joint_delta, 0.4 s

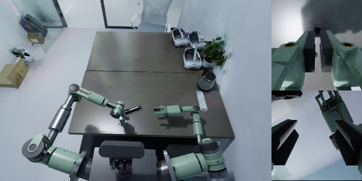R joints 114 -74 -78 -61 105 98 119, 428 -193 138, -7 99 -10, -87 -1 50, 43. L joints 0 84 10 -96 -86 70 -20, 356 66 37, 0 0 -100, -100 -8 0, 6. Camera -124 -50 1249, 56 2 -83, 4 -100 1

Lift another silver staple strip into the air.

R500500500500500500500501 L483495488490486513495496
